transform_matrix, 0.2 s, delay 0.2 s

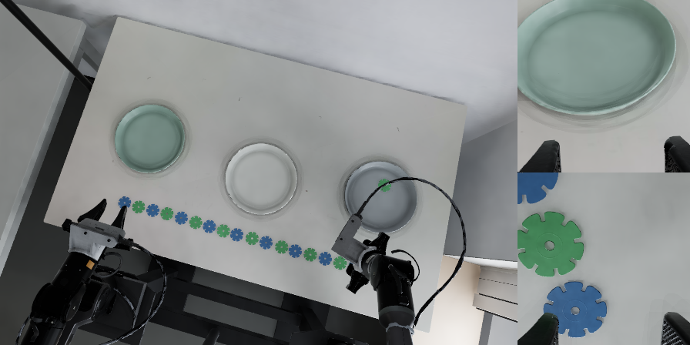R 236 -271 50, 0 1 -100, 96 -29 0, 43. L 185 293 139, 86 3 -51, -1 -100 -7, 43. Camera 224 -37 986, 15 6 -99, 29 -96 -1
right matrix: 0.290 0.957 0.004 0.236 0.957 -0.290 0.009 -0.271 0.010 0.001 -1.000 0.050; gripper: 0.043
left matrix: 0.507 -0.007 0.862 0.185 -0.064 -0.998 0.029 0.293 0.860 -0.070 -0.506 0.139; gripper: 0.043

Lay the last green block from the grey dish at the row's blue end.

right matrix: 0.752 0.659 0.002 0.321 0.659 -0.752 0.007 -0.284 0.006 -0.004 -1.000 0.062
